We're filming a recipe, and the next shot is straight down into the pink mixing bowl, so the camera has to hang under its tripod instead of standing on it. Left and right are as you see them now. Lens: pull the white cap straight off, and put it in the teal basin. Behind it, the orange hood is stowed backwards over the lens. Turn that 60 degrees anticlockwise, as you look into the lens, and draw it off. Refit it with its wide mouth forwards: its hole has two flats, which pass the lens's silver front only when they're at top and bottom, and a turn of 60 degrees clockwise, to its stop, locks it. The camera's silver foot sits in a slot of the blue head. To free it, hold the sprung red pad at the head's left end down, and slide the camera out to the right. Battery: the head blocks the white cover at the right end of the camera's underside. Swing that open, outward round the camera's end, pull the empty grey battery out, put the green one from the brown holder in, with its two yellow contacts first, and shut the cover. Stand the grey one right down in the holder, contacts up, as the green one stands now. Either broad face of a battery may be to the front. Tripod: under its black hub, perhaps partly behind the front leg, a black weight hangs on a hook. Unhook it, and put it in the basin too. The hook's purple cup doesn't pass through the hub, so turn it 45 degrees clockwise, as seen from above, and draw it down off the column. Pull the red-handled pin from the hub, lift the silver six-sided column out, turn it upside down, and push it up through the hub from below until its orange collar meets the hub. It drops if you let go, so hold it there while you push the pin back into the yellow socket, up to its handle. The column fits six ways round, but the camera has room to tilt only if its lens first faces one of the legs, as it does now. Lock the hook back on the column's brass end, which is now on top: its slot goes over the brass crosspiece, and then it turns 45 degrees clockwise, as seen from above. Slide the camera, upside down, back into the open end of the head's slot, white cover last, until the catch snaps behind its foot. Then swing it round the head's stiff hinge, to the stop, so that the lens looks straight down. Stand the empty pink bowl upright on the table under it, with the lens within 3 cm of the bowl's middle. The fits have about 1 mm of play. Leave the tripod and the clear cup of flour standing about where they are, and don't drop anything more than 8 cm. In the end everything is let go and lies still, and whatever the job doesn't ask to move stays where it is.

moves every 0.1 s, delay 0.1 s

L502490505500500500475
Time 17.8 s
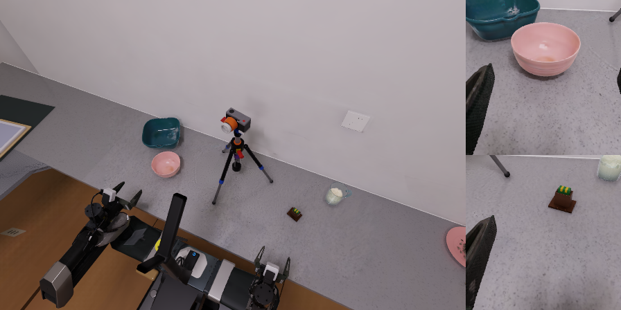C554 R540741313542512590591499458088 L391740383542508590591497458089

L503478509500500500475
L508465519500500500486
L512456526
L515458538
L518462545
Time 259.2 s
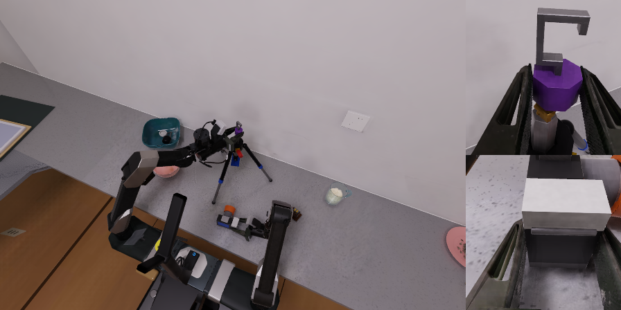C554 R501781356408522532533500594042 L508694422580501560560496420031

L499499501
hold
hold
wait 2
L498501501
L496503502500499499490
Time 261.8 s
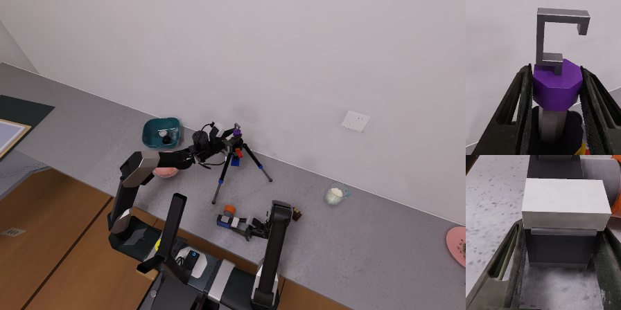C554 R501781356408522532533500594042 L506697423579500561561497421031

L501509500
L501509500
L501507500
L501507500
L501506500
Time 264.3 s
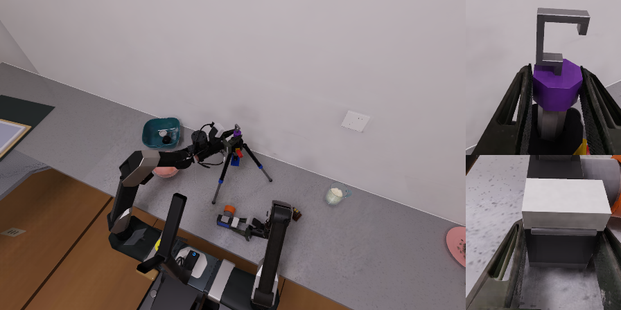C554 R501781356408522532533500594042 L506699423584500554554497416031

L499500500499513500490
L499501500500513500490
L499500500500514500490
L500500500499514500490
L500501501499513500490
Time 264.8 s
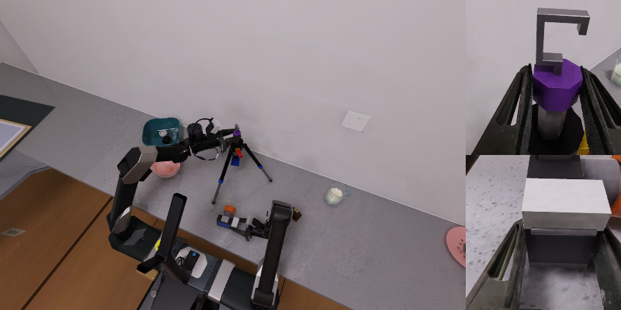C554 R501781356408522532533500594042 L506699422595500532532497405031

L500501501499513500490
L500500500500514500490
L500501500500514501490
L500501500500514500490
L500501500499514500490
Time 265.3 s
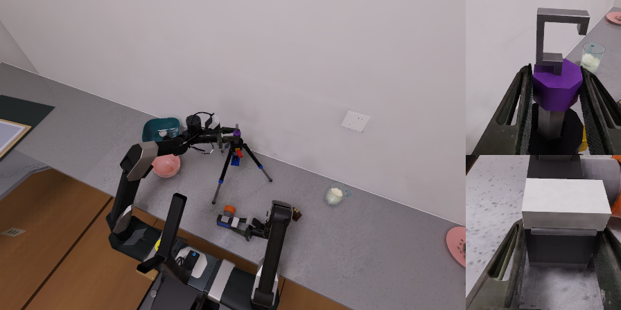C554 R501781356408522532533500594042 L506699422600500504504497400031

L500501501499513500490
L500501501500513500490
L500501501500511500490
L500501501500508501490
L501501501500504501490
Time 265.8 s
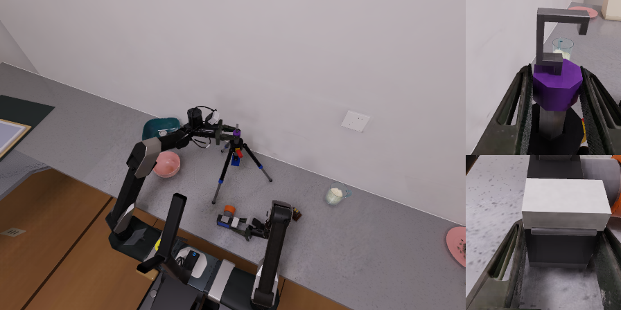C554 R501781356408522532533500594042 L506699421599500484484497401031

hold
hold
hold
hold
R500490501 L500501500499500500515
R500480501 L500501500499500500515
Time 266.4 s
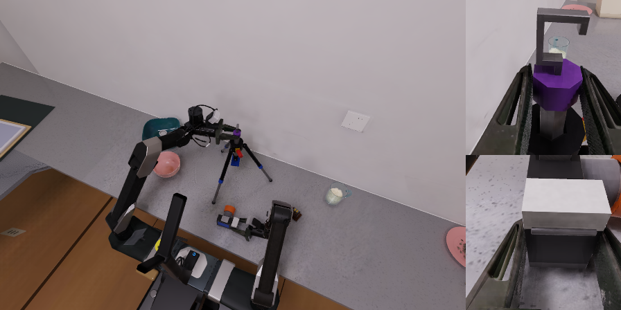C554 R501781356408523532533502594042 L506699422598500483483496402032

R499474500500502496490 L500501500500500500512
R498470501500503493490 L499495499
R498474498499505489490 L498492499
R498479496498507485490 L498493499
R499483496498509484490 L489493500
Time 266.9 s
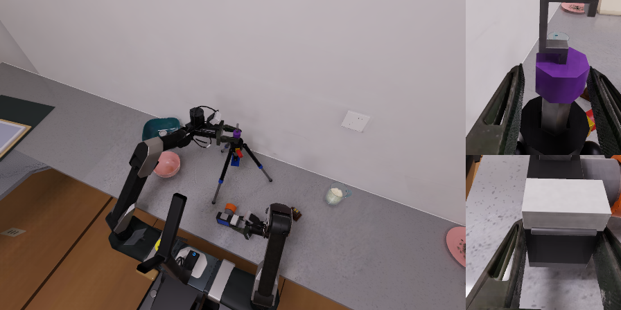C554 R501774355415538536541505591042 L507701422598502483483495402044

R499485498499509485490 L480494502
R499488507501511487490 L471500506501499499540
R498491514502513488490 L467506507501499500540
R497490516504513491490 L472519508501499501527
R496489514505512494490 L478528508501498502508
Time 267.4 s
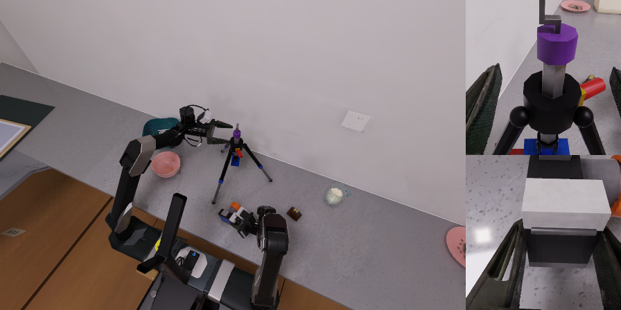C554 R503772357438560550562498579042 L496702424598501482482496402081

R496489512505509496490 L485529506
R496488512505509497490 L485531504500499502500
R497487513505511498490 L484533504501498502500
R497486514506511498490 L483535504500498503500
R497487514507511499490 L482533500501498502500
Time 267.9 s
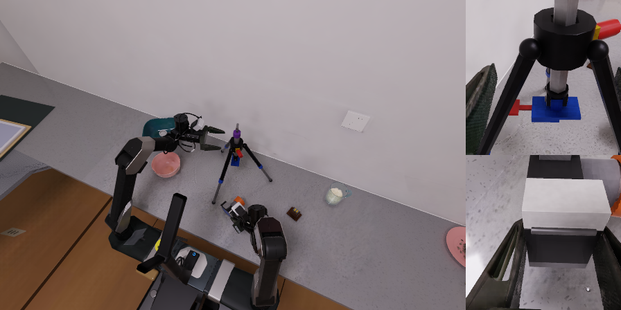C554 R503769363456563564577490563042 L488716427599504485485497401085

R497487514507512500490 L481532498501498502500
R496488513506511500490 L481531497
R495486514507513501490 L489529496500499502500
R496481516509516503490 L498528495
R495482514509512504490 L512519494500499502500
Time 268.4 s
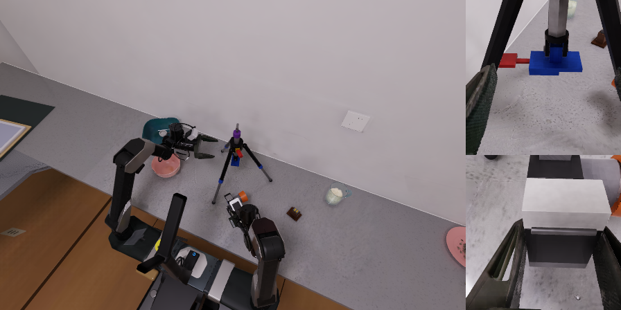C554 R504765369475558578590484540042 L480730426599507487487499401085

R494485511508508503490 L522512496
R496487510507508503490 L520504494
R496487510507508504490 L513501496
R495488516509512506490 L507502498
R494489521511515507490 L504502498
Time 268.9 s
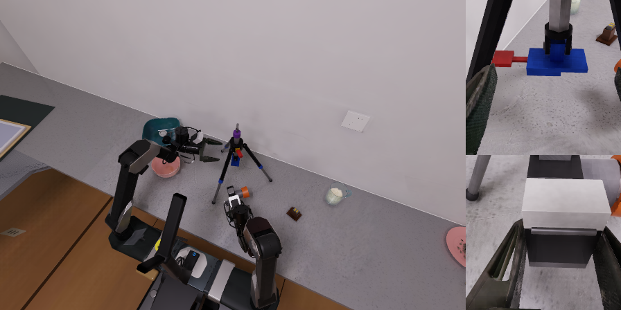C554 R504760375491547588598486517042 L486734425599508489489500401085

R492494521511515508490 L503502498
R491498519511514509490 L502502498
R492500518510512508490 L502502498
R493501518509511508490 L503502498
R496500523508507505490 L502501499
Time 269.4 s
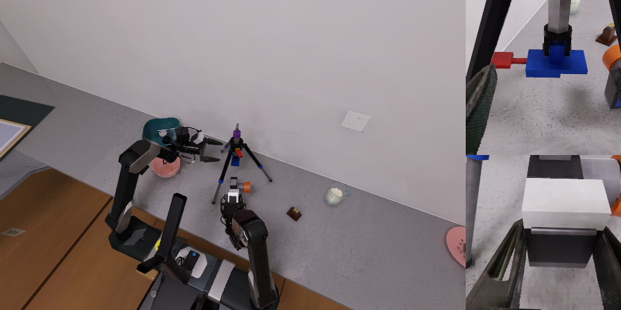C554 R502759383508533594600497493042 L486734425599508489489500401085

R498498526507502502490
R502497524506501501490
R504496520505502501490
R503495517504501501490
R502494515504500501490
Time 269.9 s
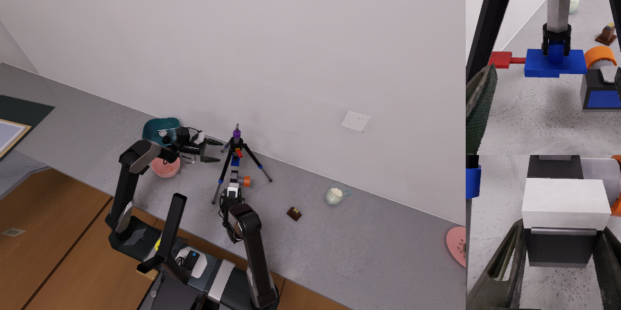C554 R502760392511526596599500489042 L486734424599508489489499401085

R503494513504501501490
R503494511504501501490
R502493511504501501490
R501492508504501501490
R501492508504500500490
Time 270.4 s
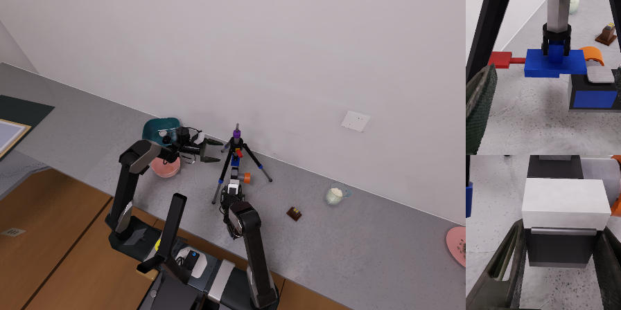C554 R502760397511524596599501488042 L486734424599508488488499401085

R502493509504500500490
R502492508503501501490
R502492505503501501490
R501492503503500501490
R501491503503500502490
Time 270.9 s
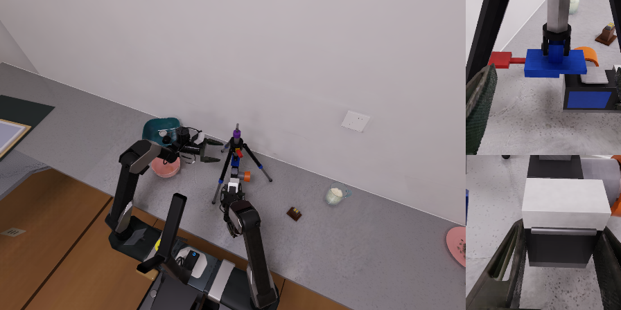C554 R503760399511523597599500489042 L486734424599508488488499401085

R501492502503501501490
R501492502503501501490
R500493502
R500496501
R500497501
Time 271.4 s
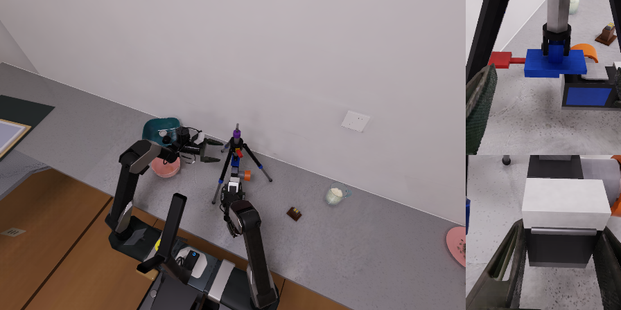C554 R503759399511522597599501488042 L486734424599508488488499401085

R500498501
hold
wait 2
R499497501500500501490
R498493502500501502490
R499493504
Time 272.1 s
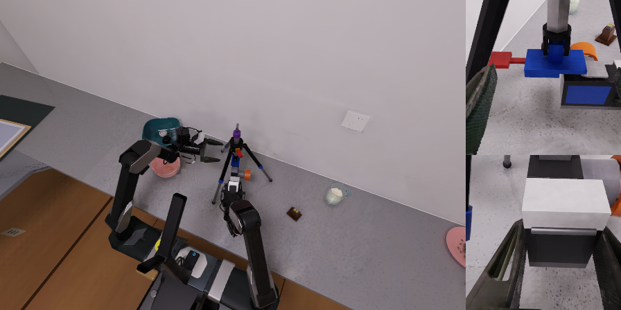C554 R503758399511521597599502488042 L486734424599508488488499401085

R500493506
R500496506
R501497506
R501498506
R501499506
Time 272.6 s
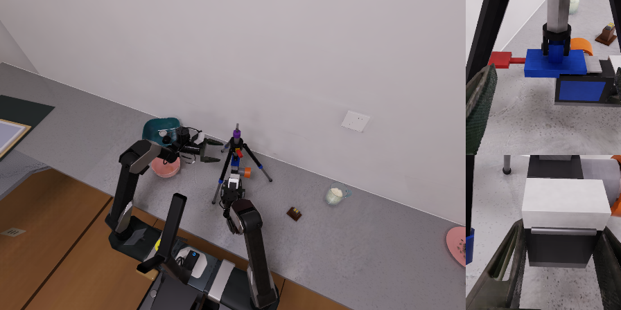C554 R503756402512522597599502487042 L486734424599508488488499401085

R501499506
R500499507
R501499507
R501499507
R501499507
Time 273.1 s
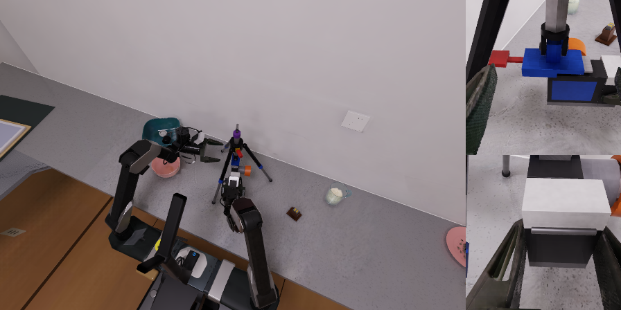C554 R503757405512522597599502487042 L486734424599508488488499401085

R501498507
R501498507
R501498507
R501498506
R501498505
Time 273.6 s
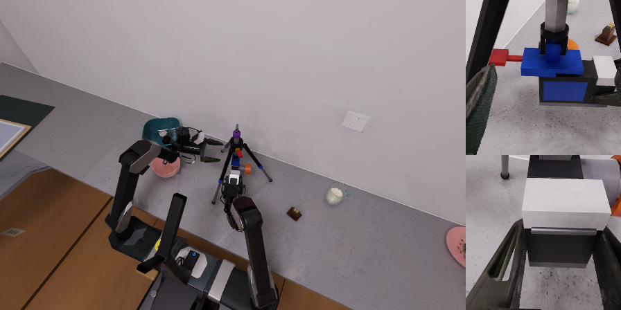C554 R503757407512522597599502487042 L486734424599508488488499401085

R500498503
R500498502
R500498501
R500498501
R500498501
R500498501
R500498501
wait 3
R501500502
R501500505
R501501507
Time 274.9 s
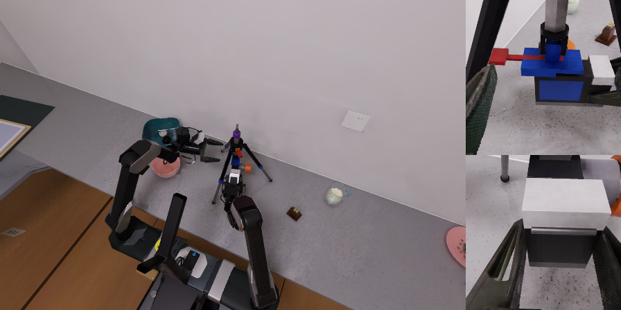C554 R504757409512521597599503487042 L486734424599508488488499401085

R501502507
R501502507
R501502507
R501502506
R501502506
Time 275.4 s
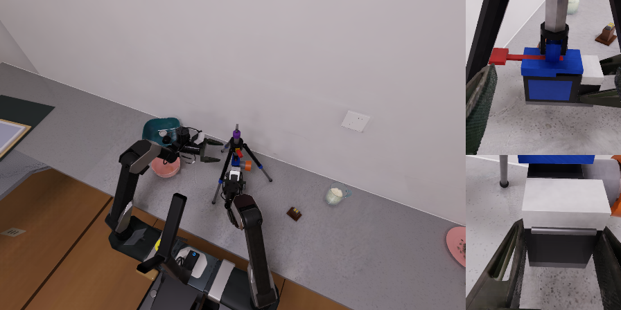C554 R504757412512521597599503487042 L486734424599508488488499401085

R501502506
R501502507
R501502507
R500502507
R500502505
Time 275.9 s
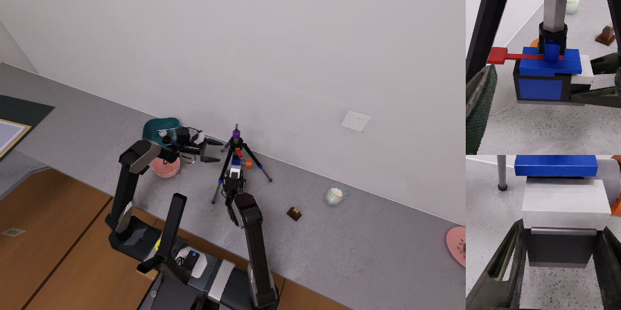C554 R504756415512521597599503487042 L486734424599508488488499401085

R500502504
R500503502
R500502501
R500502501
R500502501
R500502501
R500502500
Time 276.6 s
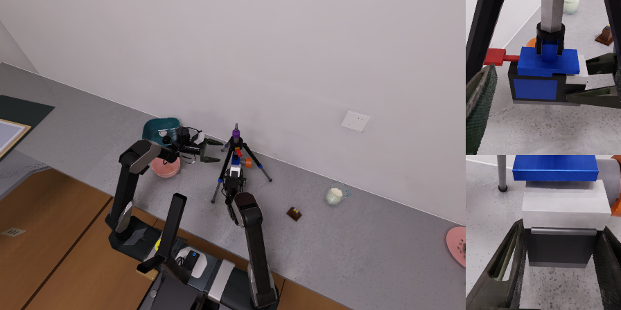C554 R505756416512521597599503487042 L486734424599508488488499401085

R500502500
R500502500
R500502500
R500502500
R500502500
R500502500
hold
R499501497 L501500500
R498500493
R498500493 L509496500499501502460
R498500495 L516492501499501503460
R498500497500500501514 L521485500501501503460
R499500497500500501508 L523484500501502503477
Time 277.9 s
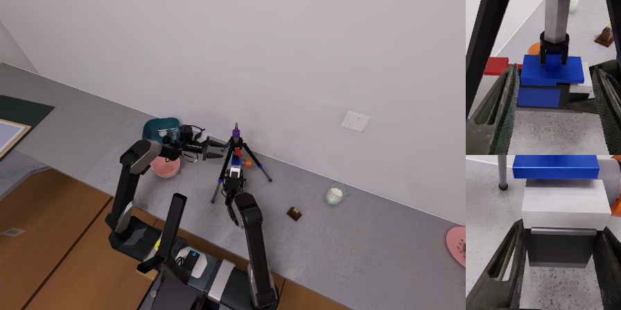C554 R504756415512521597599503487042 L490732425599512488488498401046

R499500497500500500507 L518488500501502502489
R498508496497499498500 L512493500
R497508489497499499500 L505498500
R497505483 L502500500
R497499476
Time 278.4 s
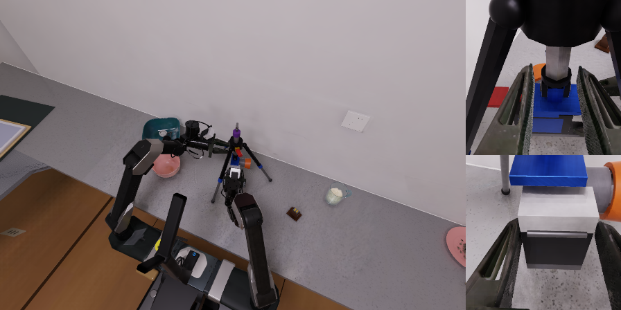C554 R504755414512520597599504487050 L496728424598514486486499401029

R497494471
R500496476499496499460
R503498484499493499460
R512504496499489499465
R518510505499485499484
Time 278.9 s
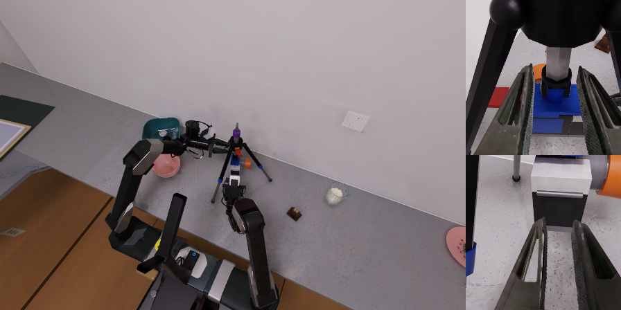C554 R502753404500520598600504499002 L496728424598514486486499401029

R526511507499485499500
R528512505499485499500
R529511500500484499500
R530510497500484499500
R531509492501485500500
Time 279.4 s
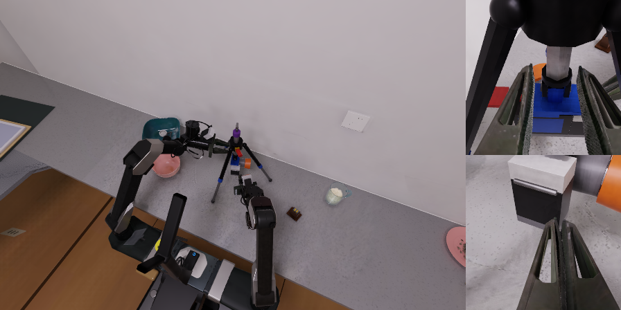C554 R511756405467518593594502533000 L496728425598514486486499401029

R530506489502486500500
R522506492501492499500
R518505494501493500500
R513503493502489500500
R510505500501494500500
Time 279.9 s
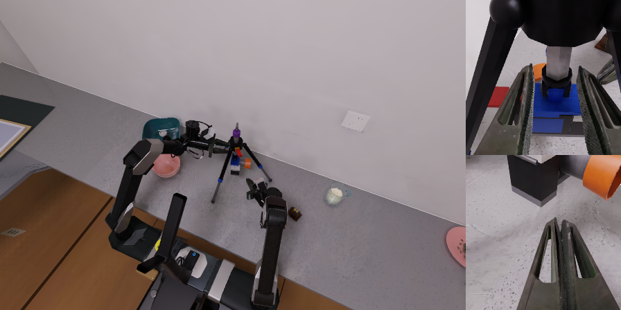C554 R518756401448514584585501552000 L496728425598514486486499401029

R504505506
R496506507
R495505506499499501500
R495504506
R496504504
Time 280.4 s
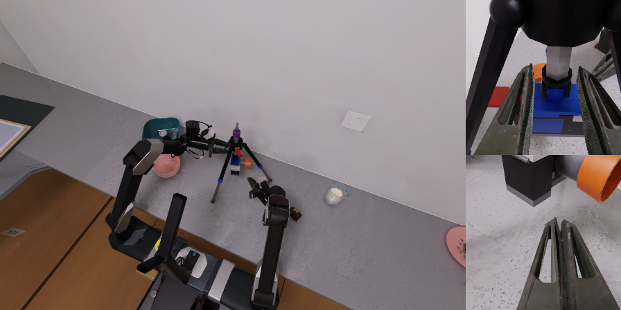C554 R519757403446513583584500555000 L496728425598514486486499401029

R496504503
R496504504
R497504503
R499504501
R500503500
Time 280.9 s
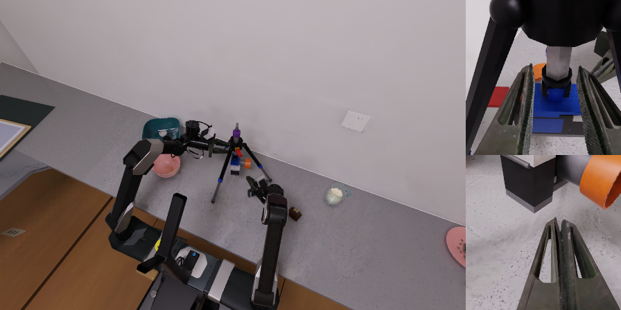C554 R518757405445513583583500555000 L496728425598514486486499401029

R500503500
R500503500
R500503499
R500502499
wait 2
R495503506501500501500 L506501499
R490504512 L512501498
R487506513 L514502496
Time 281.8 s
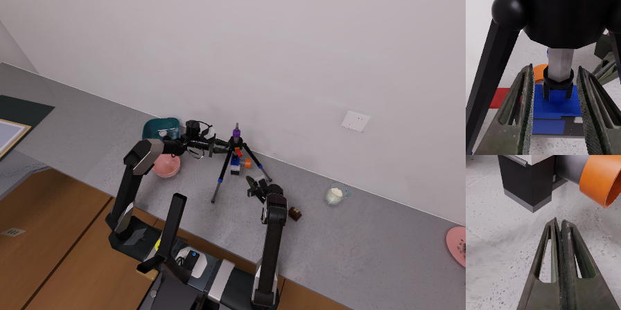C554 R517758406446512583584501555000 L498728425598514487487499401029

R488505511 L512502496
R490504509 L509502497
R492503508501500500500 L507502498
R494502505 L505501498
R495502504 L506501498
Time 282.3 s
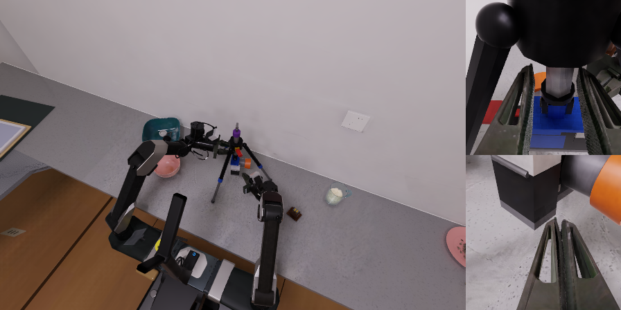C554 R513760411445512583584501555000 L502729424598514486486500401029

R495501505 L507500498
R494501506 L508501497
R496501504 L506501498
R498501501 L504501498
L504500499
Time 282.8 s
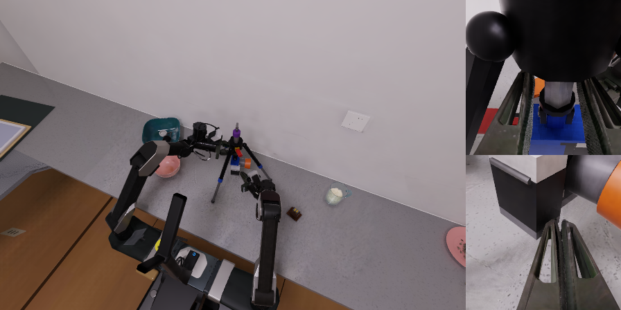C554 R511761413445511583584500555000 L505729423598514486486500401029

L503500499
L502500498
L501500499499500500470
L501500499499500500470
L501500500499499501480
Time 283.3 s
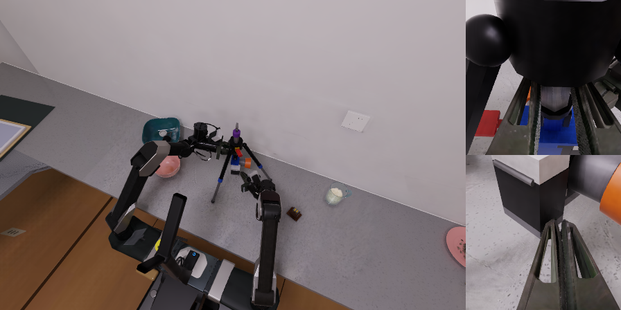C554 R511761413445511583584500555000 L505729423598514486486499401020

L501500500500499501480
L501500501500499500480
hold
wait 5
L500503500
L500505500
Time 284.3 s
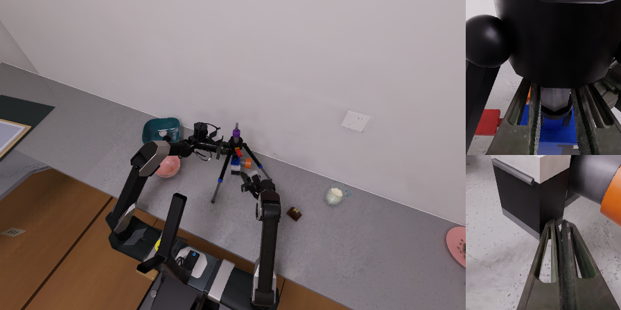C554 R511761413445511583584500555000 L505729423598514486486499401020

R497500501 L499508501
R494499501 L498510502
R490499501501500501500 L498510501
R488499501501499502500 L498511500
R485501500500497502500 L499511500
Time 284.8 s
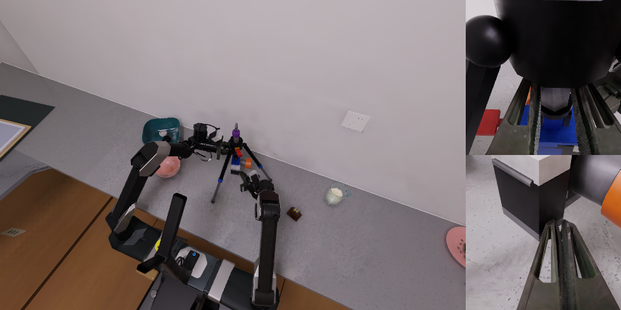C554 R510761414447511584585501553000 L505729423598512487487501401020

R483502500498497502500 L499510500
R481501500498496502500 L499510500
R481500499499496503500 L499510500
R481499499500496503500 L499510501
R480498500500495503500 L499510500
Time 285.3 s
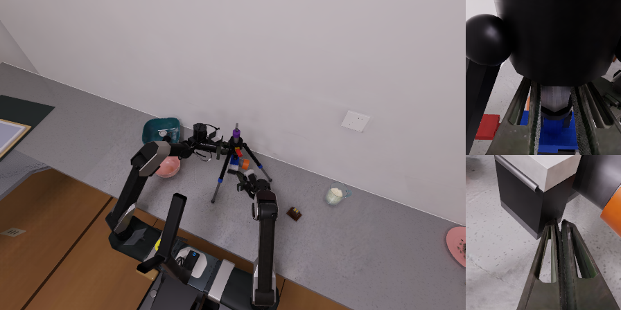C554 R505762415445511583584506554000 L505729423598512487487501401020

R480497500500495504500 L499509500
R480496499501495504500 L500509500
R480495499501495503500 L500508500
R480494499501495503500 L500508499
R480494499500495504500 L500508499
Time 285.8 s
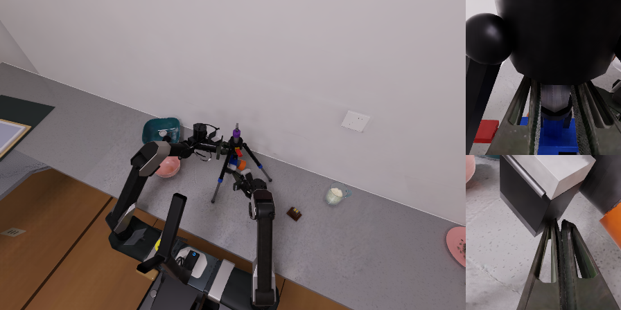C554 R500761415442509581581511557000 L505729423598512487486501401020

R480494499500495504500 L500508500
R480492499501495504500 L500509500
R480491499501495504500 L500508500
R481489498501494504500 L500508500
R481487498501493504500 L500508499
